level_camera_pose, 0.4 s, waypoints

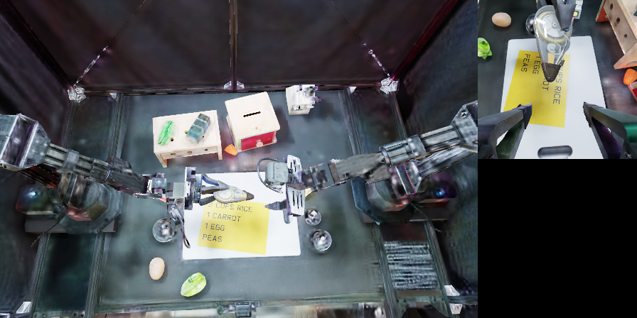R 83 796 242, -63 77 2, 2 0 100, 61. L -33 787 249, 98 18 -2, 18 -94 30, 14. Camera 972, 1 92 40, 100 -1 0
R521699310437577502502500600061 L492697312598518498518406530014

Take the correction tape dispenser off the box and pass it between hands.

R521699310437577501502500600063 L491698311598518498518402500000
